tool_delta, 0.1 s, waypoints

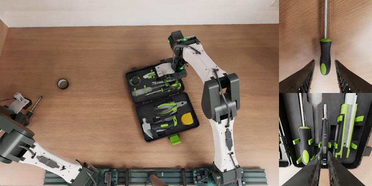R 136 851 406, -14 99 -5, -29 1 96, 16. L -553 860 193, 1 100 0, 91 -1 -42, 50. Camera 886, -2 93 35, 100 2 0

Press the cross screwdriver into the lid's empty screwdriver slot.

R499497515501500500484 L500500500500500501499
